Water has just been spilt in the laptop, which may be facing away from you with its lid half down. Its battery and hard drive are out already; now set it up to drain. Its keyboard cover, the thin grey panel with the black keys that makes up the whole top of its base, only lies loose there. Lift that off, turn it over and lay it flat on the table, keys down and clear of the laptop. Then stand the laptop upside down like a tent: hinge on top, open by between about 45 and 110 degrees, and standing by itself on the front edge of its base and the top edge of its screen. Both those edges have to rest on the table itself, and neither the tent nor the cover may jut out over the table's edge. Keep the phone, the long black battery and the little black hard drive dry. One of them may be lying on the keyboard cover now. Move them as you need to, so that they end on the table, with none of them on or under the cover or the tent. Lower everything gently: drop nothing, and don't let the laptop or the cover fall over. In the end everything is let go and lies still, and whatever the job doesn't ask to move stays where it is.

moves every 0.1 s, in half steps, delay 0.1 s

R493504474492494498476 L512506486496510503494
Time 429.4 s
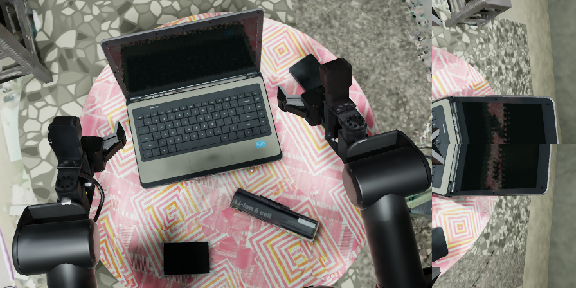C578 R545724335469556577593501536107e584692212 L435726311495556582600503504107e448693183

R486510448482488495475 L523512472493522505495
R477516412470478494480 L540520448488538510500
R473518390461472493494e554486512 L552526432486548513500e405462454
R479524382460464491500e569480524 L558528422483554516500e397454456
R490528387462460487500 L561530416481556515500
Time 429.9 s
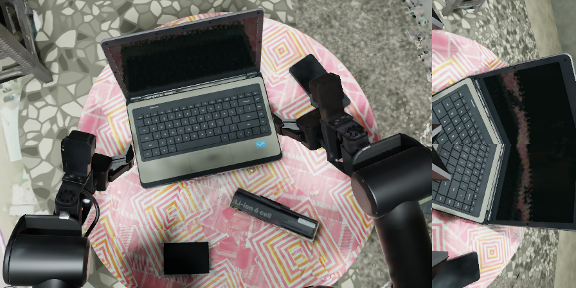C578 R540728315461574555586508551082e592690213 L444730300514563576597509475102e435688176

R496536388466456487500 L561526415483556516500
R502542391473452486500 L561526412483556516500
R507554385484452483500 L561524410483556516500
R502558377494454481500 L562526408484556514500
R489556371502460483500 L564528405482556513500
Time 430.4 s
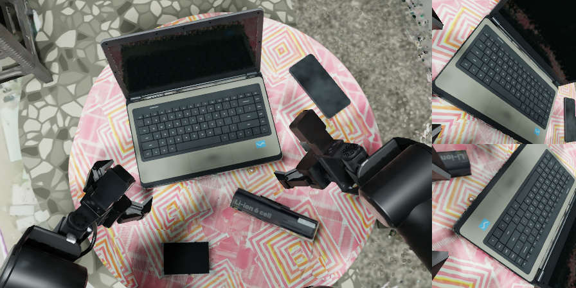C578 R540738288457588520562512578082e610682218 L459736279537577553571513431102e414676173

R480550371509466482500e545464473 L563528402482556513500
R478538390509476487500 L565528403484558514500
R481526414506482492500 L564532400484558514500
R489512456504492497500 L565536398484556514500
R497506480 L563540398485554512500
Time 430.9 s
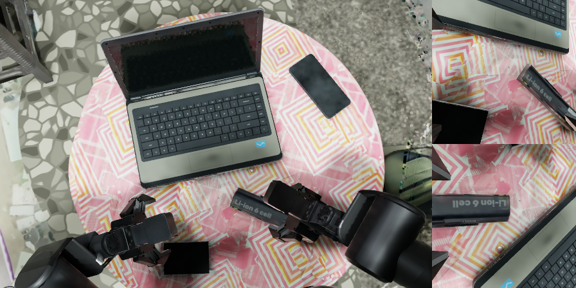C578 R536747264463591518544500590082e619675213 L474744254544588519527507404102e404669179

L551532418488542510500
L535528439489530508500
L522514471494514504500
L509504491
hold
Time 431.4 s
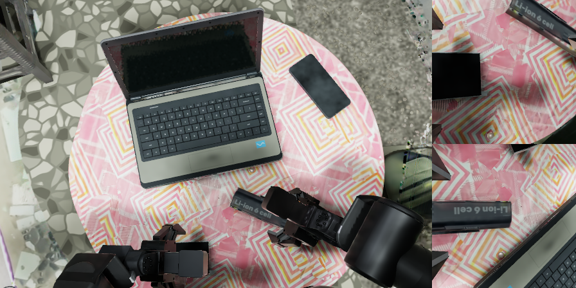C578 R535748263463591518543500590082e619675212 L484750239541591500500500400102e405671184

hold
R497508501 L502508501
R495516502500498500500 L503514499
R490528502 L505526498500498500500
R487536504498496499500 L508534497
